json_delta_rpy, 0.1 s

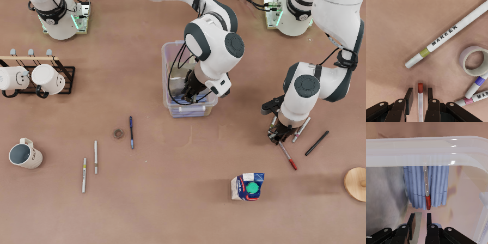R 396 31 107, -2 -39 -92, 100 4 -4, 21. L 553 402 16, 16 7 -98, -43 90 0, 26. Camera 860 38 1059, -35 -1 -94, 1 100 -2

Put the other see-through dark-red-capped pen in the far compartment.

{"right": {"position": {"x": 1.1, "y": -4.6, "z": 21.2}, "rotation": {"roll": 0.2, "pitch": -0.3, "yaw": -0.1}}, "left": {"rotation": {"roll": 0.0, "pitch": 0.0, "yaw": -0.2}, "grip": 0.27}}
